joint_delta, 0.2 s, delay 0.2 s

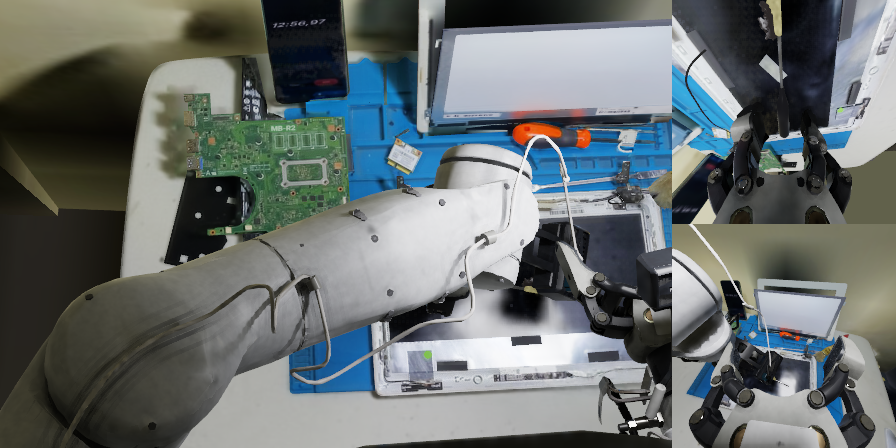R joints -128 -69 93 -136 -73 5 13, 354 -244 217, 96 13 -25, 13 -99 -2, 120. L joints 14 -108 23 -45 25 -33 -57, 359 -107 20, 0 1 -100, -96 27 0, 48. Camera 188 15 1057, 22 -2 -98, -9 -100 0

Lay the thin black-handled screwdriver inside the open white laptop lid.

L493510494481496505491502
